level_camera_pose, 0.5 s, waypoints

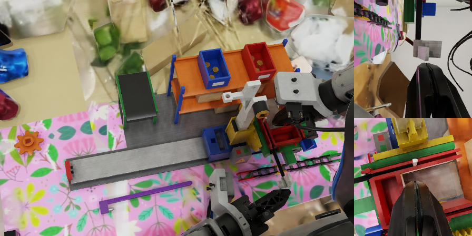R 239 622 316, -51 86 -1, -2 0 100, 0. L 235 624 185, 85 4 52, 5 -100 0, 0. Camera 715, 9 89 45, 100 -10 0
R560656329449586499498500600000 L559656296585504552505400500000

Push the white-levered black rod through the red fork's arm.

L560658296585505552505400501000
